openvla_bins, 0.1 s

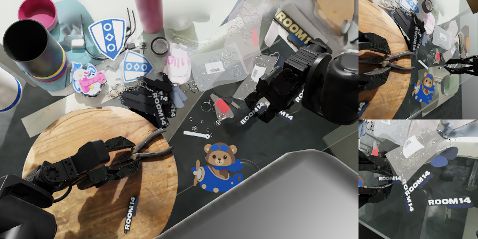R 192 -19 978, -19 35 92, 68 72 -14, 20. L -108 81 938, 63 -16 76, 42 89 -16, 32. Camera 972, 0 -18 -98

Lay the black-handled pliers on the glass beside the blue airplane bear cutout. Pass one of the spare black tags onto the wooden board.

127 129 128 128 128 128 0 128 128 126 128 128 128 0
